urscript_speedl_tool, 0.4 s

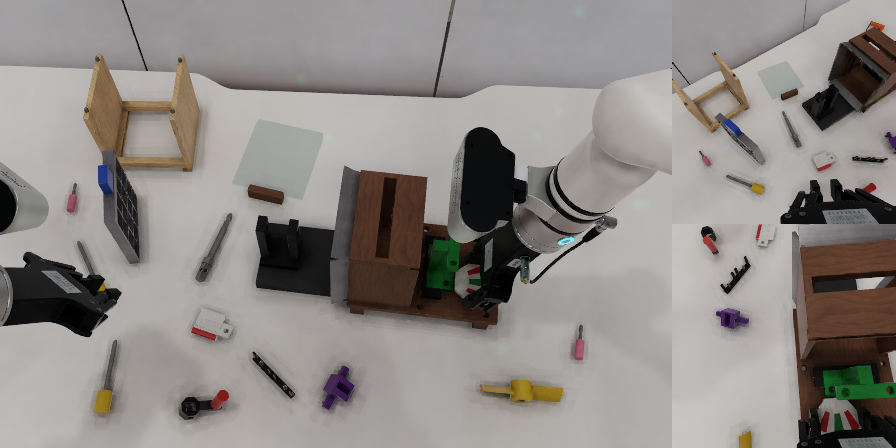R 153 722 303, -23 97 3, 13 0 99, 45. L -213 599 239, 29 88 38, 79 0 -61, 16. Camera 776, 0 89 46, 100 0 0

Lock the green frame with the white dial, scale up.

speedl(in_tool([-0.002, 0.000, -0.001, 0.01, 0.04, 0.00]), a=5) # right
rq_move(120) # right
speedl(in_tool([0.000, 0.000, 0.000, 0.00, 0.00, 0.00]), a=5) # left
rq_move(188) # left
